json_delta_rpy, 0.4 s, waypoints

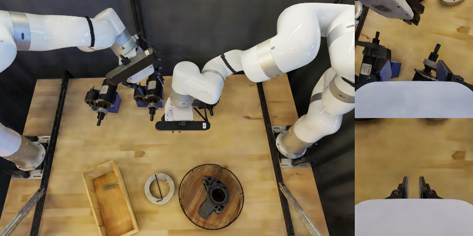R 51 -65 128, -18 13 -98, -1 99 13, 17. L 182 17 214, -39 -43 -81, -33 89 -31, 81. Camera -324 -67 998, 43 -1 -90, -4 -100 -1

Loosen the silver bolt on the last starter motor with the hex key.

{"right": {"position": {"x": -85.0, "y": 81.3, "z": -34.0}, "rotation": {"roll": -4.9, "pitch": -21.7, "yaw": 10.6}, "grip": 0.18}, "left": {"position": {"x": 81.1, "y": -113.9, "z": -35.6}, "rotation": {"roll": -2.9, "pitch": -12.7, "yaw": -2.1}}}
